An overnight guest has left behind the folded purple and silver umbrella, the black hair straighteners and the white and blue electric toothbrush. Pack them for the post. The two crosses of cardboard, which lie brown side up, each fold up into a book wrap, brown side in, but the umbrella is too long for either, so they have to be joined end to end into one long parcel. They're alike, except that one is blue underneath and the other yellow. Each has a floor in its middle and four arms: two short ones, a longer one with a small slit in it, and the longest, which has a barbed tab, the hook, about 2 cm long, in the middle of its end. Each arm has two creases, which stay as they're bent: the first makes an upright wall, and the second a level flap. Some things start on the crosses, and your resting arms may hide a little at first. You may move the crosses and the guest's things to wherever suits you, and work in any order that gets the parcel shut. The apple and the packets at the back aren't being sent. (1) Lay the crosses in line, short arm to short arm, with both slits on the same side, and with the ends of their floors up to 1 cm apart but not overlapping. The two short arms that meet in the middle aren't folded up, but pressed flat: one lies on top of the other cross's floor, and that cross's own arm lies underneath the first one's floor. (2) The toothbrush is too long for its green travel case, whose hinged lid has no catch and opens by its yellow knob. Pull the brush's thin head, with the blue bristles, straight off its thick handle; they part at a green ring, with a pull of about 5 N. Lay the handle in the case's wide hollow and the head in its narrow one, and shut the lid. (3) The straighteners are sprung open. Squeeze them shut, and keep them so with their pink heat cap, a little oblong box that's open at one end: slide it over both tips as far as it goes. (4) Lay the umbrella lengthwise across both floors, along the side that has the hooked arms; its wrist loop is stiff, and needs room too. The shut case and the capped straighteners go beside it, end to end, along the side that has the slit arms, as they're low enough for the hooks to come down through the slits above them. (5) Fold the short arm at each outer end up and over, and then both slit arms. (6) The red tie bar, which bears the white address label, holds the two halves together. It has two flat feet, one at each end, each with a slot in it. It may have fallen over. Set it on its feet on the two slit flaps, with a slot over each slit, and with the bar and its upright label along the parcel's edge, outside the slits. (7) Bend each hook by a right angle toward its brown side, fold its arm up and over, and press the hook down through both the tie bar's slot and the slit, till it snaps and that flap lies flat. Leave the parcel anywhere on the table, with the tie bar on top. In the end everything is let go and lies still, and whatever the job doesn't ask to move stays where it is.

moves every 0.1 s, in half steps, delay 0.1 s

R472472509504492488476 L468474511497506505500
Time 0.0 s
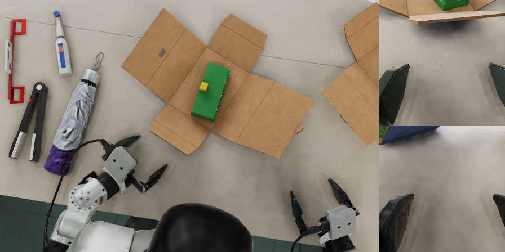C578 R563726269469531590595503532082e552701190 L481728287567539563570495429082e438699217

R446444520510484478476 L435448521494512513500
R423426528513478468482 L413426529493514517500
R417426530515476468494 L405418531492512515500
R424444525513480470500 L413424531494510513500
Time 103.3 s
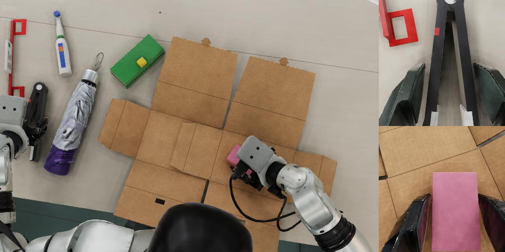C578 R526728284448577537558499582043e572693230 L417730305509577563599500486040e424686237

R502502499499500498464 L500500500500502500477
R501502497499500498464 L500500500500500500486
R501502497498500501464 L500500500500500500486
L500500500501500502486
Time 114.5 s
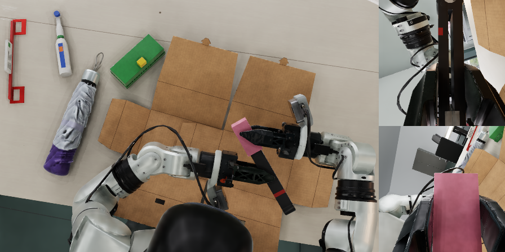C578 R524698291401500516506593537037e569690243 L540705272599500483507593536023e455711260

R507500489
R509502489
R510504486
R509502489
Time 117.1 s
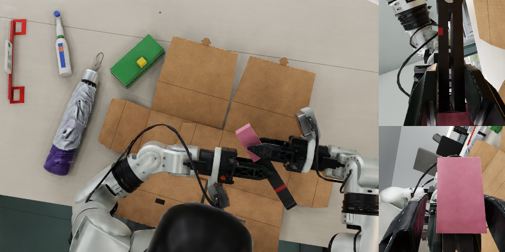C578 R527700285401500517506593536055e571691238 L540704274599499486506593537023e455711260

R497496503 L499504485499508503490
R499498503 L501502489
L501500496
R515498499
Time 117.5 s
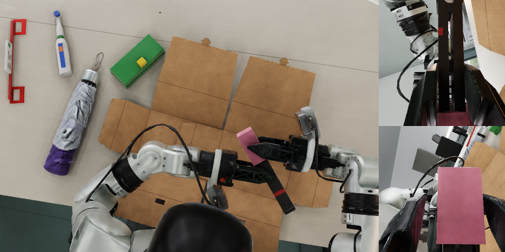C578 R527700286401500517507593537056e571690238 L540704272598500483507593536023e455711261

R528500495
R536506494
R526508496
R522506497
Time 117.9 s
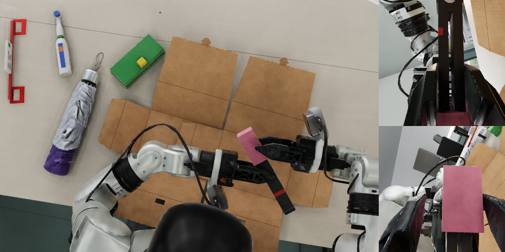C578 R531699285401499517506592538056e572689238 L540704272598500482507593536023e455711261

R520506496
R522506497
R522506497
R522506497
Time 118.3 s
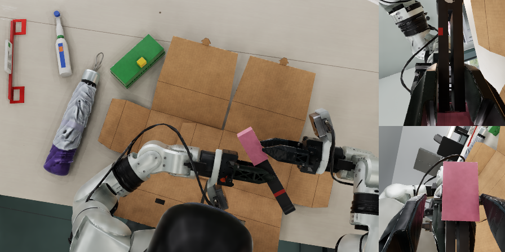C578 R534699285401499517505592538056e573687238 L540704272598500482507593536023e455711261

R522508497
R518506496
R512506498e506486500
R506506498e506486500
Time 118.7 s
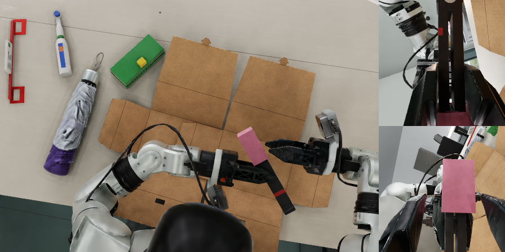C578 R537699284401499516506592538056e574686238 L540704272598500482507593536023e455711261

R504504499
R502506499
R503504501
R503502501
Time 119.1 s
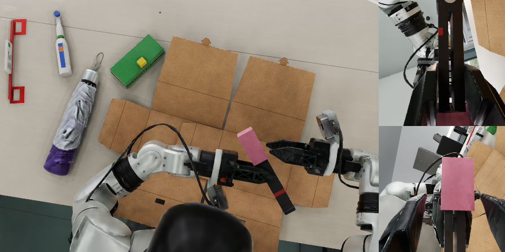C578 R537699284401500516506592538056e574685238 L540704272598500482507593536023e455711261

hold
hold
hold
hold
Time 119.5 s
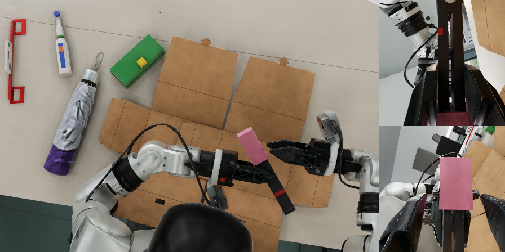C578 R537700284401500517507593537056e574685238 L540704272598500482507593536023e455711261

hold
R516502492506504487500 L490504501487494506490
R534504482515510474500 L478508505475488514490
R544502475520512466500 L470510510468482519490
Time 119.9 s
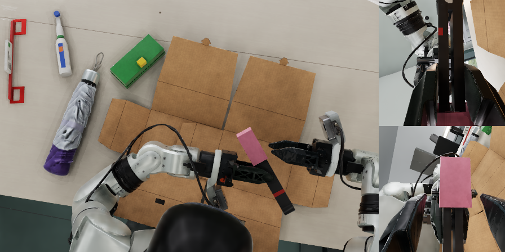C578 R539700283402505519512592538056e575684236 L539705272599502484504594533023e455711260

R541498476522512465500 L470506510466482520490
R539496479524510465500 L470506510466482520490
R541496478524510465500 L470506510464482518490
R542496480524512465500 L469508508465482520490
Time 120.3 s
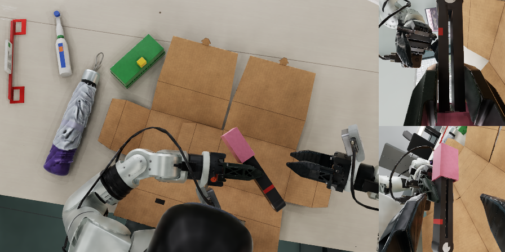C578 R548701279407524528535582545056e579679226 L534707273599512493489599513023e450711256

R542496480524512465500 L469510508465482520490
R542494482526512464500 L468510506465484520490
R542492482526510464500 L469510508465484520490
R545492483526512464500 L468510506465482520490
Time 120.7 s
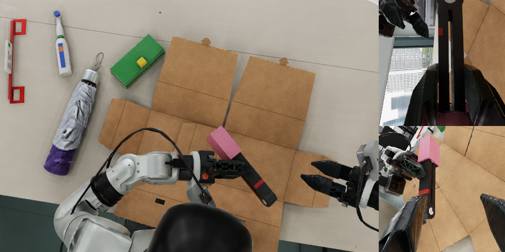C578 R556702274417540539555567550056e580673216 L528709275597523499477597490023e447710253

R545490483528512463500 L466512507463482521490
R546488485527512461500 L466512507463482521490
R545484489529510461500 L466514507463484523490
R544480494533508460500 L466514507465482522490
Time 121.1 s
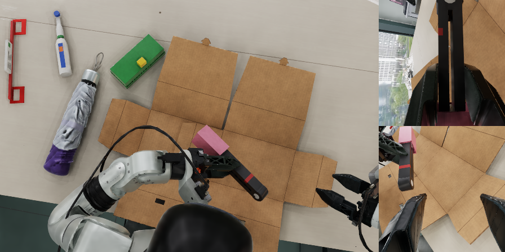C578 R565704268431553549572549550056e579665206 L523711276594534503469589467023e444709251

R547476497535508459500e483492455 L466516507465482522490
R551474496534508457500e483512449 L466516507463482523490
R554480493531510454500 L464516506463482523490
R554488484525512456500 L464516506463482523490
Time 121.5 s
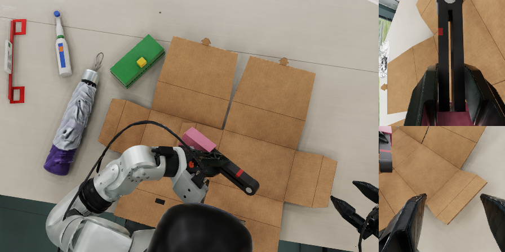C578 R572703266446557562583525550056e576663198 L518713278588546504463575445023e444709251

R553494481521512455500 L465514508465482522490
R535496486513508468500 L465514508465482522490
R519498494506502481500 L463516508464482525490
R507500496502500493500 L462516506464482525490
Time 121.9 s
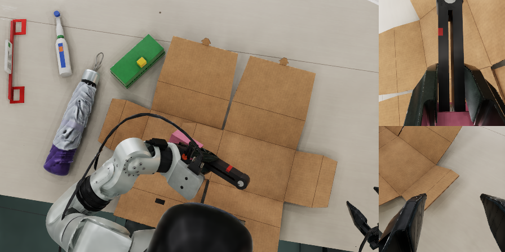C578 R579701263461558572589502546056e572667192 L512715279582557501461557427023e444708253

R506502494 L463516508464482525490
R506504494 L462518506463482523490e480472530
R506504494 L463518508463482523490e475466533
R505502496 L472516505474486517490
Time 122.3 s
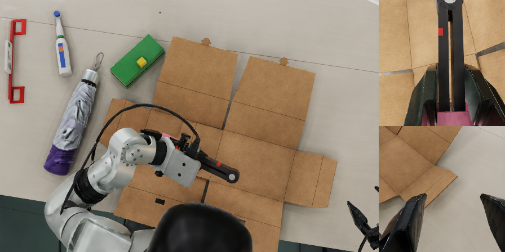C578 R579701263462558572588500547056e572667191 L507717280574567496463535414023e443706257

R505502496 L480510502477488512490
L478512505479488513490
L475512506478488516490e484472522
L482508508485490511490e482470516
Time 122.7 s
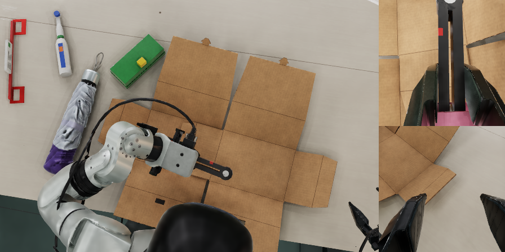C578 R580702263463559572589499546056e572667191 L504718280569571490466520408023e441702261

L482510504485492511490
L486508502484492509490
L479510507483488512490
L477510508484490514490
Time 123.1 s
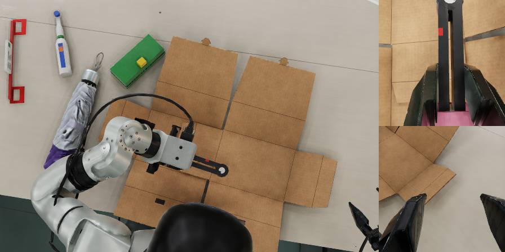C578 R580702263463559572589499546056e572667191 L502719280566574487469511406023e439699264

L483506506489492510490e489478510
L487504506496496506490e488480508
L492504503
L497502505
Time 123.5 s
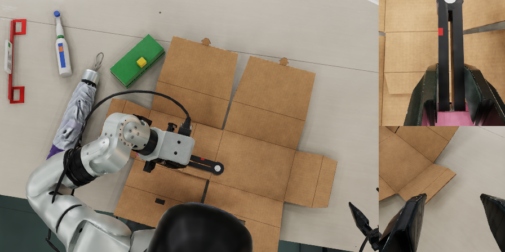C578 R580702263463559572589499546056e572667191 L499720281563576483472502404023e438696265

L494502506
L494502506
L496502506
L497500505
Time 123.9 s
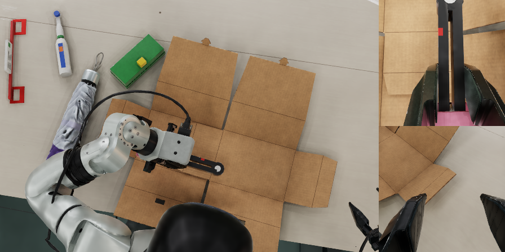C578 R580702263463559572589499546056e572667191 L499720281563576483472502404023e438696265

L497500505
L497500503
hold
hold
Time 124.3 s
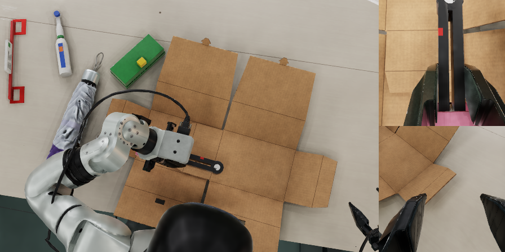C578 R580702263463559572589499546056e572667191 L499720281563576484473502404023e437696265

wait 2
L500512500
L500524500501500502490
L502528499
L504526499
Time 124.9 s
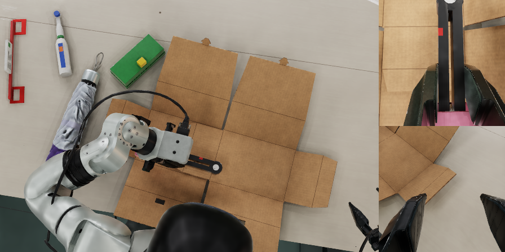C578 R580702263463559572589499546056e572667191 L498722281562577484473502404023e437696264

L504522499
L502518499
L502516499e497496499
L503516497e497496499
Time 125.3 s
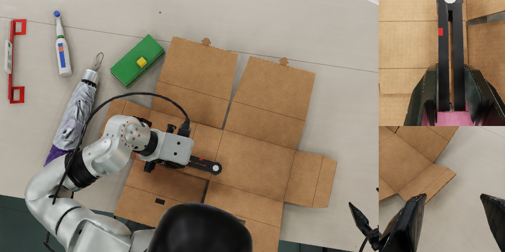C578 R580702263463559572589499546056e572667191 L498725282562577485473502404023e437697263

L503516495
L504510494
L503506495
L504502494498500501514
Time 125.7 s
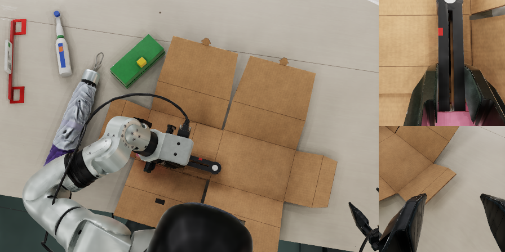C578 R580702263463559572589499546056e572667191 L498728282562577485473503404023e437697263

L504502494498500501509
L505500496498500501506
L505500496
L503500497
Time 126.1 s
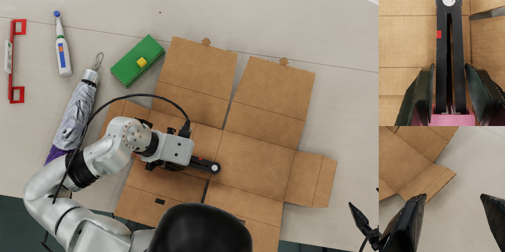C578 R580702263463559572589499546056e572667191 L499728282561578485473502404032e437697263

hold
hold
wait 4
L491476503
L483452506
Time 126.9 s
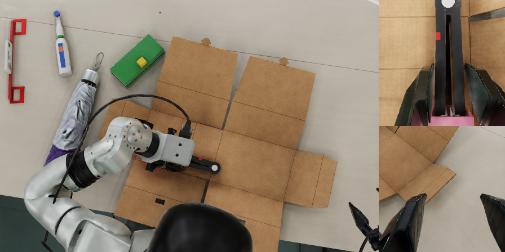C578 R580702263463559572589499546056e572667191 L499728281561577484473502404032e437697263

L475446513501496497500
L477452518501490496500
L472472537500480494506
L466484551502470493506
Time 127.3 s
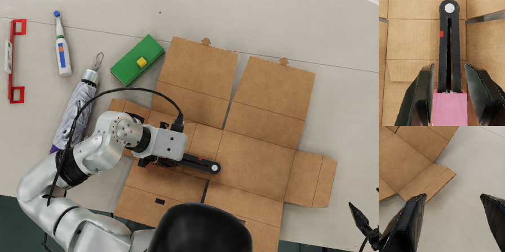C578 R580702263463559572589499546056e572667191 L495720283563576487476503403032e434694263

L459496566503462491509e482494477
L457498575505458490506e487498479
L457498580504456488509
L459498579504454488506
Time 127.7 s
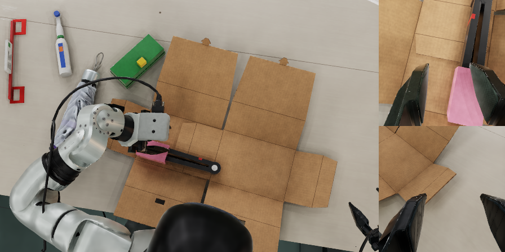C578 R580702263463559572589499546056e572667191 L489720293568573501497504400043e432693260

L456498578504454488509
L454498578504454488506
L452500579503454489509
L450502578503454489506
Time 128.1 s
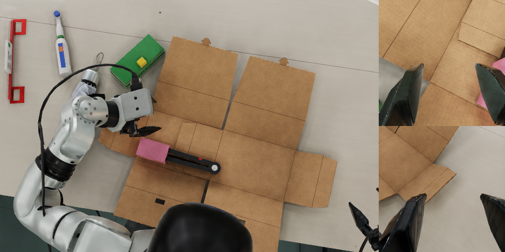C578 R580702263463559572589499546056e572667191 L484720304571568518520504402053e433696258

L450500578505454490509
L450500578505454490507
L463500552503470495500
L465502547501472496506
